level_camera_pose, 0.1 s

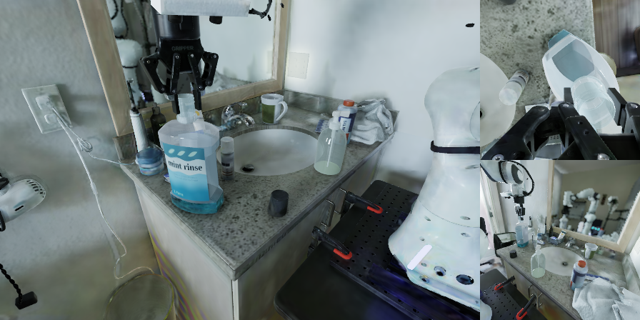R -104 134 444, 0 100 -1, -82 -1 -57, 40. Camera 379, -1 50 87, 100 1 0
R474533361500600499418499443040

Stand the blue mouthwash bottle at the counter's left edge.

R474534361500600500418500443066
